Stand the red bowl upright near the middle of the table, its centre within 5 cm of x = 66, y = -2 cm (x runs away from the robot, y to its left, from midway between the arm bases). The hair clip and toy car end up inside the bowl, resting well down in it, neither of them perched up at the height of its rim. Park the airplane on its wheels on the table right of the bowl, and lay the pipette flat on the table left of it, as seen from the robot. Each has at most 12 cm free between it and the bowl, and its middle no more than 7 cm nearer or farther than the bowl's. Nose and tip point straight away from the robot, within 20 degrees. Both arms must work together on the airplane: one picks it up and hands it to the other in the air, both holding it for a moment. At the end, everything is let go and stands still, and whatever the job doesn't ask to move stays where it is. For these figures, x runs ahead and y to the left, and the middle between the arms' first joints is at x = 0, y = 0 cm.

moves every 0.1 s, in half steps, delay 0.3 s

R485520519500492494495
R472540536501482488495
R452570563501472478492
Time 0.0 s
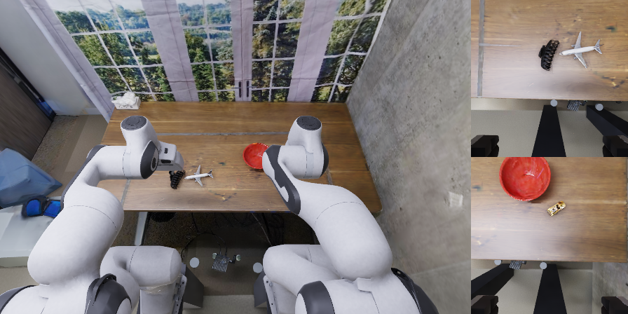C557 R553706367500600501600500502079e554620252 L429705364499600501600501502079e430621248

R446580577502468474493
R441584584506466474491
R441584584508466473500
R445582581510466473491
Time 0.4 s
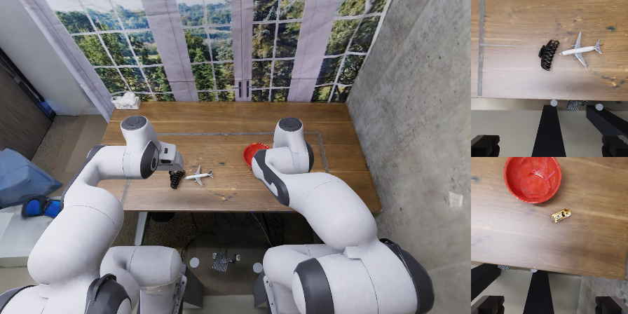C557 R546715375510599503598489518066e553617265 L429705364499600501600501502078e430621248

R443582583510466473495
R443584583513466475492
R443584585515466477493
R445580581517468479495
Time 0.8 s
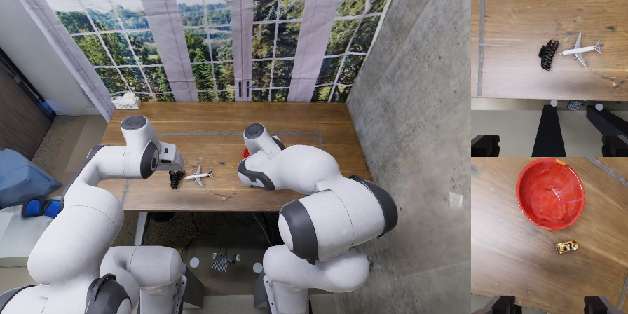C557 R533733391527595513586470541052e549615294 L429705364499600501600501502078e430621248

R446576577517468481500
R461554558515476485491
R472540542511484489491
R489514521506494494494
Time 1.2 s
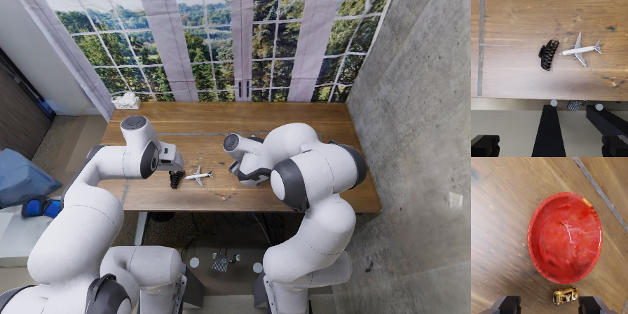C557 R521750407536588530567453557045e547623320 L429705364499600501600501502078e430621248

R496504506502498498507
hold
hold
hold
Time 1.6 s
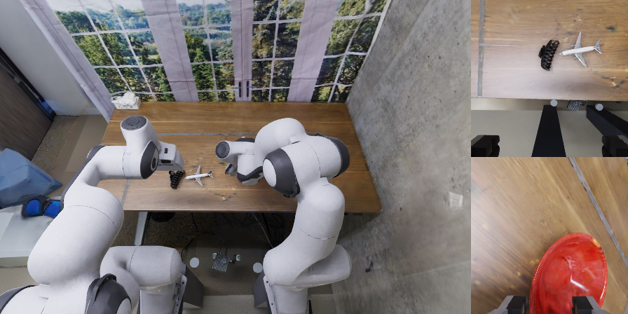C557 R516756414538584539558445560035e545629330 L429705364499600501600501502078e430621248

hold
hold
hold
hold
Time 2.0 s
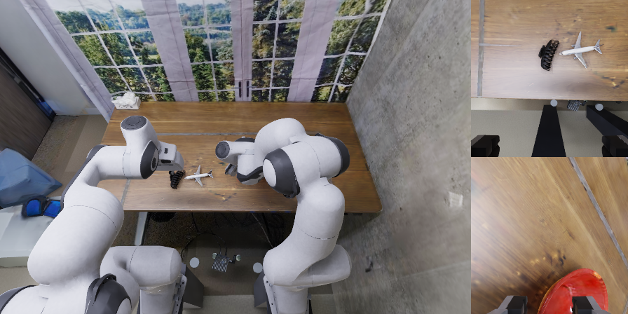C557 R516756414538584539558445561035e545629330 L429705364499600501600501502078e430621248

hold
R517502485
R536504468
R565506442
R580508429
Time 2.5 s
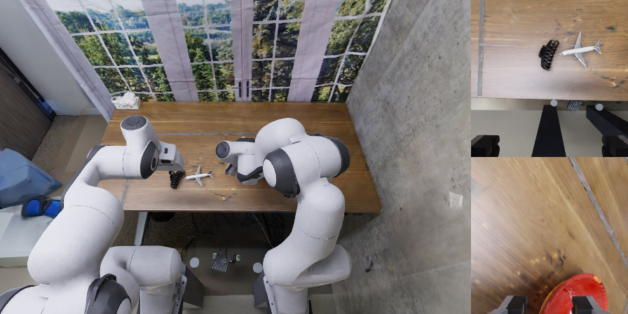C557 R517757414538584539558445561035e545629329 L429705364499600501600501502078e430621248

R565542446
R541574474
R519582509
R517566525
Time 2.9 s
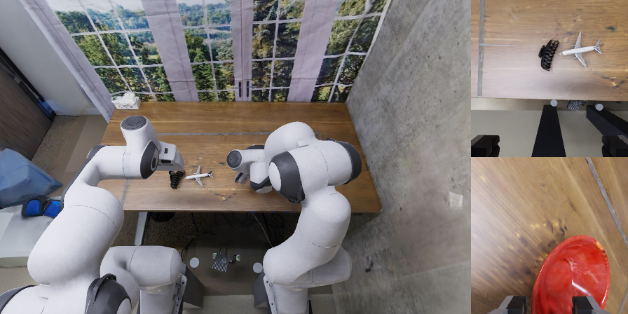C557 R530759402538584539558446561035e548626326 L429705364499600501600501502078e430621248

R514532527
R509524516
R504514506500500502495
R500506504502500502495
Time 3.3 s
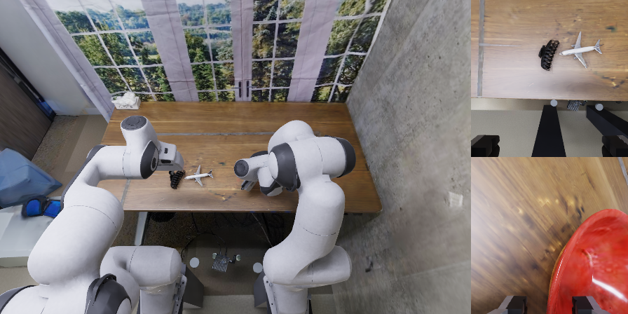C557 R535772403538584539558446561035e549632334 L429705364499600501600501502078e430621248

R498500502502500500491
R498500502502500500491
R500500502500500500491
R500500502500500500492
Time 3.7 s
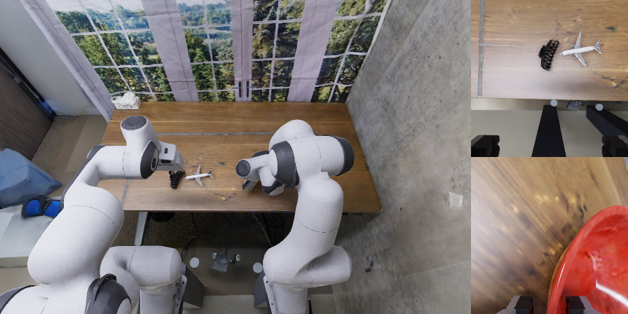C557 R536775404537584539558446561025e549634336 L429705364499600501600501502078e430621248

R500500502500500500495
R500500502500502500494
R498500502500500500495
R500500502500500498495
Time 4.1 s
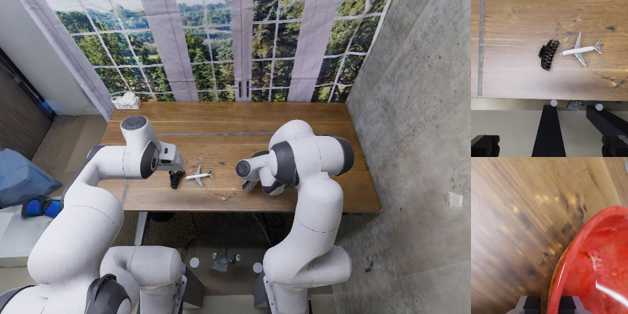C557 R536775404537584539558446561009e549634336 L429705364499600501600501502078e430621248

R500500502500500498495
R500474502500500500506
R498448502
R498436500
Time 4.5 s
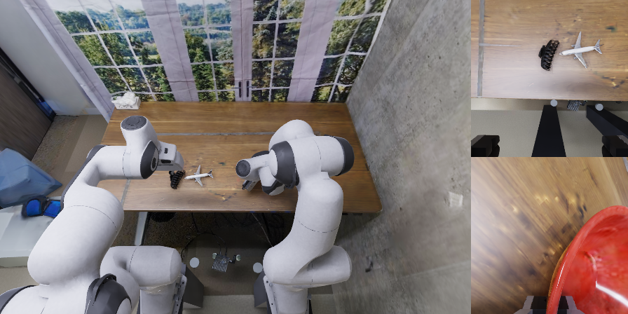C557 R536774404538584539558446561005e549633336 L429705364499600501600501502078e430621248

R500446496
R500478496
R500494502
hold
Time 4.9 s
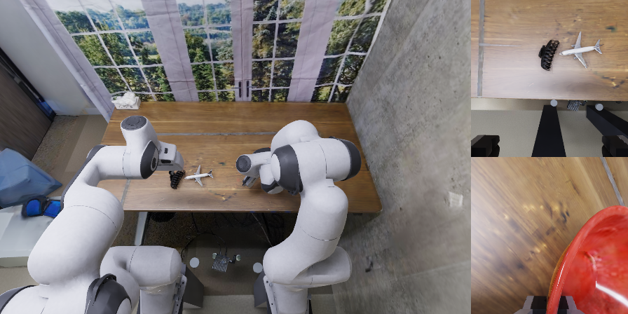C557 R536765404537584539558446561005e550629330 L429705364499600501600501502078e430621248

hold
hold
hold
hold
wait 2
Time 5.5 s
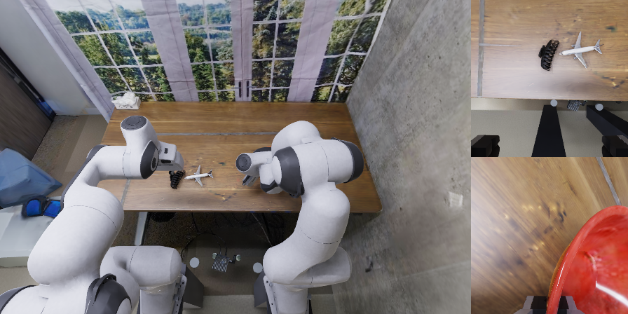C557 R536763404537584539559446561005e550627328 L429705364499600501600501502078e430621248

hold
R473500520500492498500
R444500537500482500500
R406500564502472500500
R392502572500466500500
R384500579500462500500
R386500579500464500500
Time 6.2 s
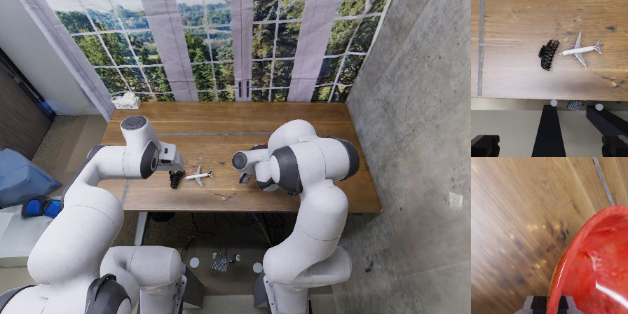C557 R528763409534584542552446566005e548629331 L429705364499600501600501502078e430621248

R388500577500464500500
R386502579500464500500
R425534552498476502500
R466566528498490502500
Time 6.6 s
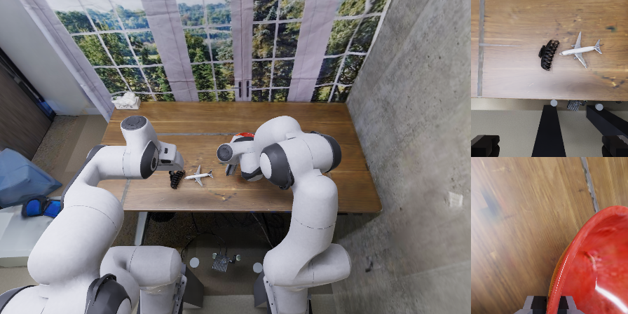C557 R504763425521584550532445577005e543638339 L429705364499600501600501502078e430621248

R496566504
R498540504
R496506502504498500531
R498500498502498500531
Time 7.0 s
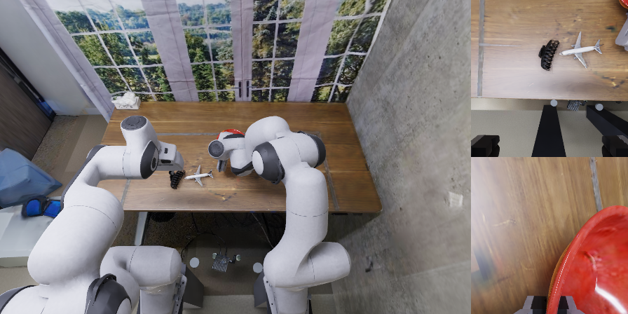C557 R492771433514585551521447582005e539648348 L429705364499600501600501502078e430621248

R500500500500500500522
hold
hold
hold
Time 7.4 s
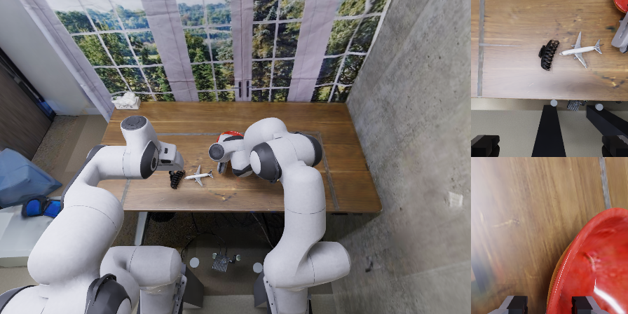C557 R491774434513584553520446581035e538651350 L429705364499600501600501502078e430621248

hold
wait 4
R497470488
R495440478
R506402464498512500500
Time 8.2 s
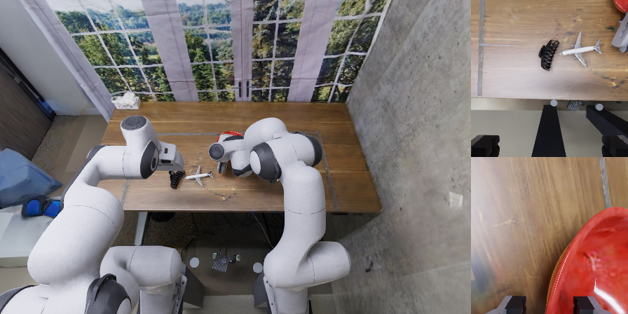C557 R491774434513584552520446582036e538650349 L429705364499600501600501502078e430621248

R517392453494522500500
R547436455488544503500
R570480464484562507500
R581516473483570509505
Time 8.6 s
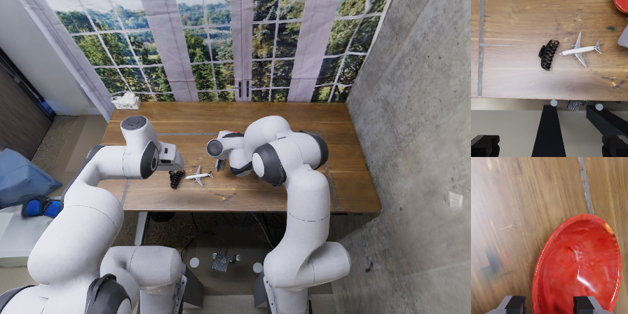C557 R491761429515585551526447581036e540642343 L429705364499600501600501502078e430621248

R575512476485568513505
R572504472487568513506
R572504470489568513500
R575506474491568515506
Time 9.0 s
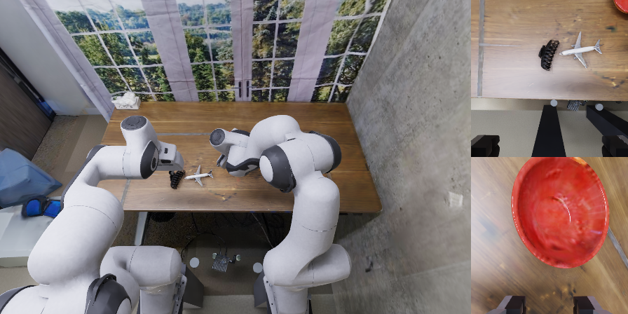C557 R506756422529590532562457565037e544634336 L429705364499600501600501502078e430621248

R573508474493566516505
R573508474495566518506
R573506474497568518505
R573506474501568518506
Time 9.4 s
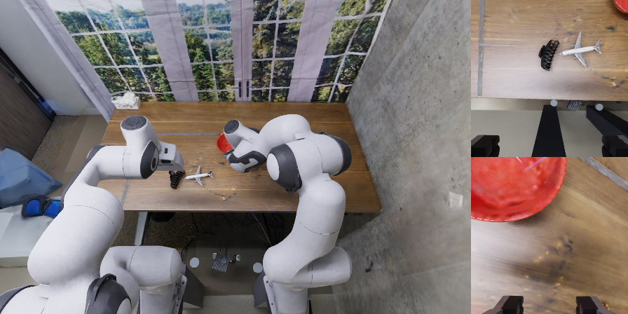C557 R521758417530595509591469528041e548632334 L429705364499600501600501502078e430621248

R571506474503568518505
R570508472507568518506
R571508474507566518505
R567506476509562516506
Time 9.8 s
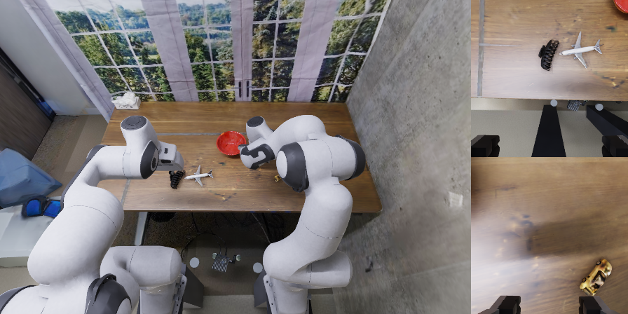C557 R537759412518598496596482478045e555630332 L429705364499600501600501502078e430621248

R563506478509560514500
R545504483508546508500
R533504486506534506500
R512502493504516502500
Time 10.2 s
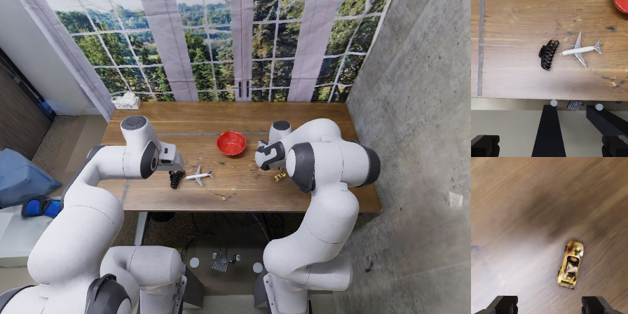C557 R552761407504600496575495434050e560627328 L429705364499600501600501502078e430621248

R504500496
hold
hold
hold
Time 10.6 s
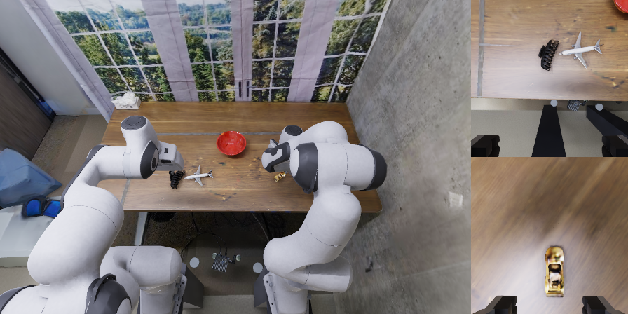C557 R558762405500600500560500420050e562626326 L429705364499600501600501502078e430621248

hold
R506530498500502500500
R514562495500504500500
R514592497
R508594504
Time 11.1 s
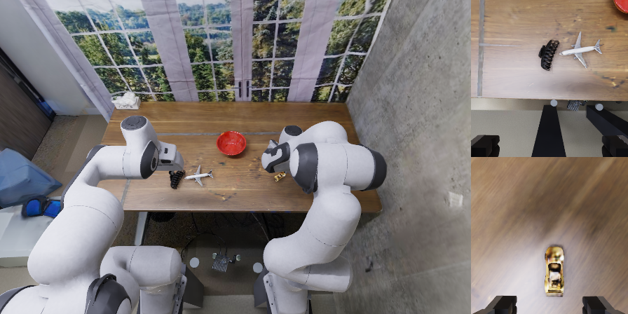C557 R558762405500600500560500420050e562627327 L429705364499600501600501502078e430621248

R500564508
R498540506
R500514504500502500495
R500504502500502500495
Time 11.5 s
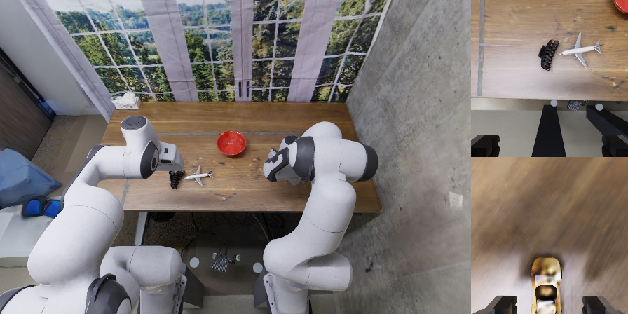C557 R560778404500600500559500419050e564635337 L429705364499600501600501502078e430621248

R500500502500500500495
R500502500500500500491
R500502500500500500491
R500502500500500500491
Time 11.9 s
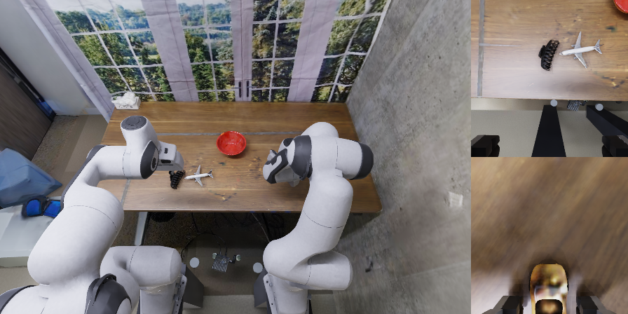C557 R560781404500600500559500419042e564638340 L429705364499600501600501502078e430621248

R500502500500500500491
R500502500500500500491
R500502500500500500491
R500502500500500500495
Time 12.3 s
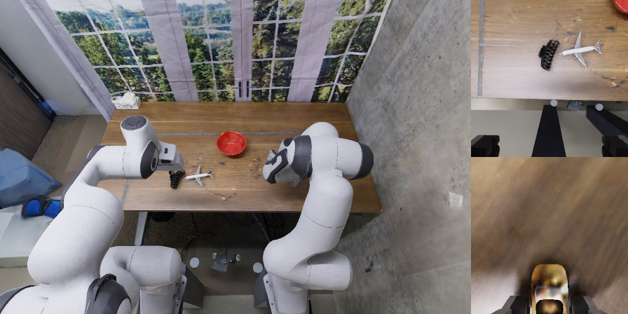C557 R560781404500600500559500419029e564638340 L429705364499600501600501502078e430621248

R500502500500500500495
R500474500500500500495
R500448500500500500506
R500434500
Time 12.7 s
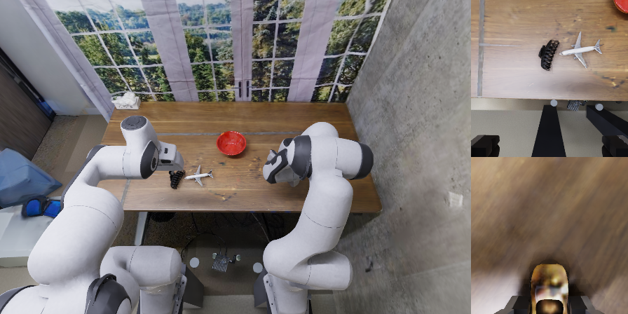C557 R560782404500600500559500419027e563637340 L429705364499600501600501502078e430621248

R500440498
R498476498
R500494498
hold
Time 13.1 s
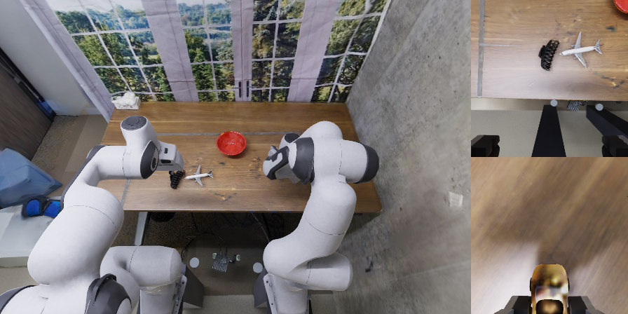C557 R560772405501600500559500419027e563633335 L429705364499600501600501502078e430621248

hold
hold
hold
hold
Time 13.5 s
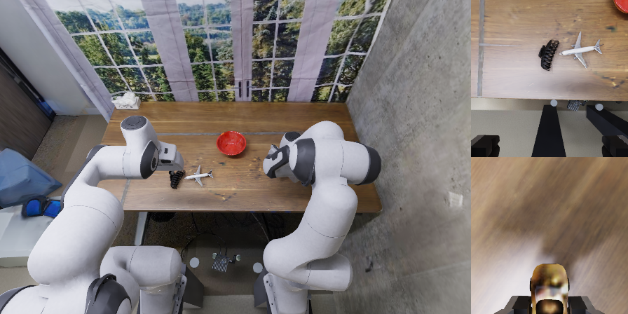C557 R560771404500600500559500419027e563631333 L429705364499600501600501502078e430621248

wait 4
R481480511500492500500
R459462526500484500500
R429440548498472500500
R413436559498464500500
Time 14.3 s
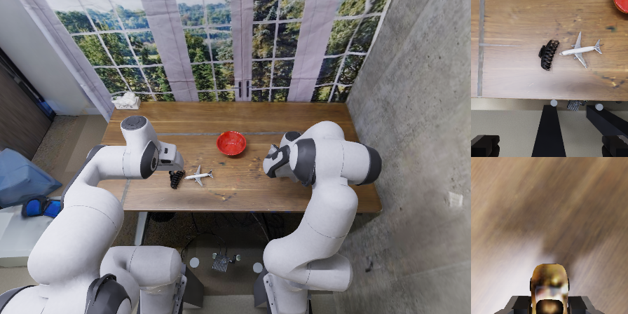C557 R560770405500600500560500420027e562631332 L429705364499600501600501502078e430621248

R400460568498460500500
R398484570500460500500
R396506576500458500500
R397508580500456500500
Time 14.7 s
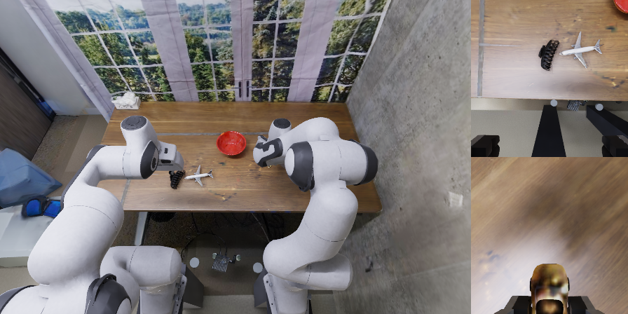C557 R545759415500600500576500435027e558629331 L429705364499600501600501502078e430621248

R396502578498456498500
R396500576500458498500
R396504578500458498500
R396506578500458498500
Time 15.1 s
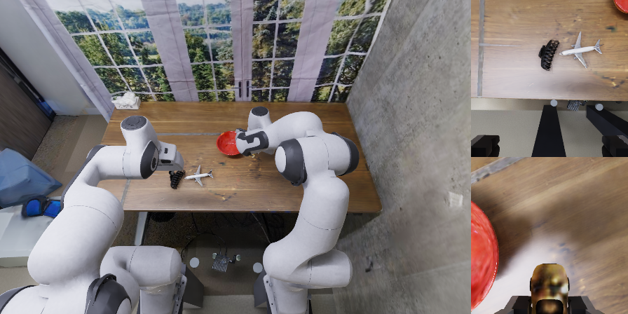C557 R522758429499600500593501463027e553637340 L429705364499600501600501502078e430621248

R418542565498466498500
R437574550500474498500
R475596525500488500500
R495590514
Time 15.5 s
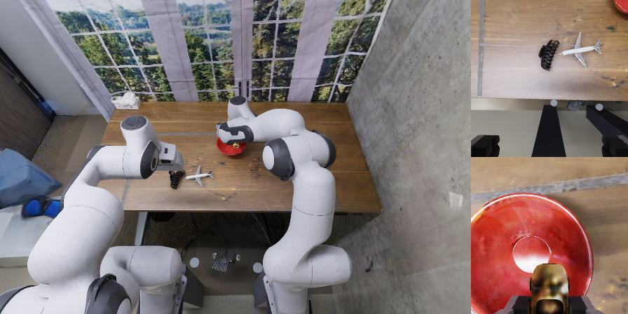C557 R500758444500600500600500493027e547649350 L429705364499600501600501502078e430621248

R504554504
R500534504
R496514502502500498515
R500506504502500498515
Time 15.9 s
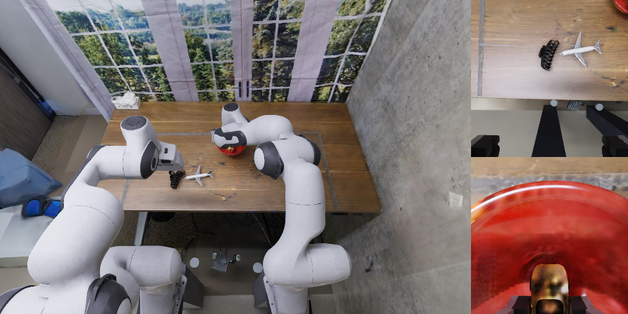C557 R495775448499600499600501501027e542663357 L429705364499600501600501502078e430621248

R500502502502500498512
R500504502
R500504500
R502504502
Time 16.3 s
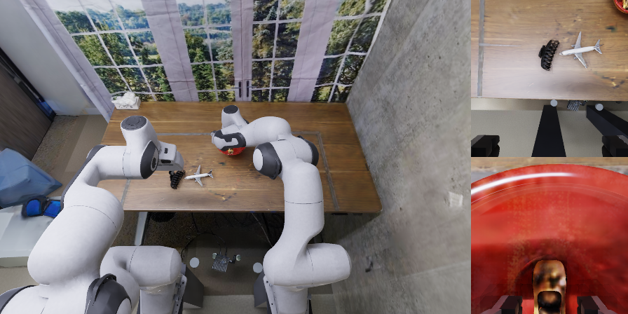C557 R495778448499600499600501502042e542665358 L429705364499600501600501502078e430621248

R502504502
hold
hold
hold
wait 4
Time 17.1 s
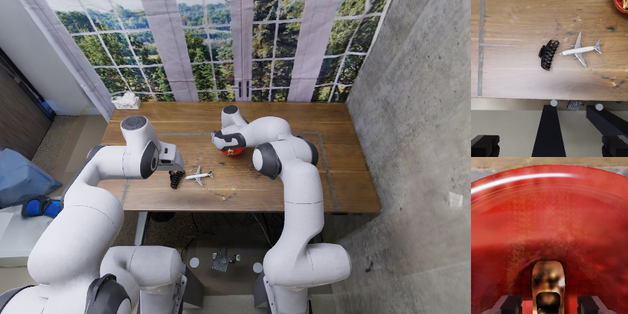C557 R495778448500600500600500502042e542666358 L429705364499600501600501502078e430621248

hold
R500468500 L499526516500504500500
R500436500 L496550530500510500500
R513394481498486500500 L493590554500516500500
R526380460498470500500 L492604567500518500500
R550410435498448502500 L492610571500518500500
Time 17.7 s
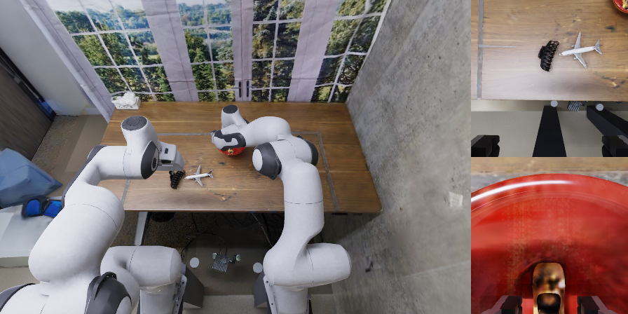C557 R495775449500600501600500502042e542663357 L429707366499600501600501500078e430620252

R563444420498432502500 L490608571498518500500
R567466414498428502500 L490606571500520498500
R567460418500428502500 L490608573500520498500
R563450416500428500500 L492604569500518498500
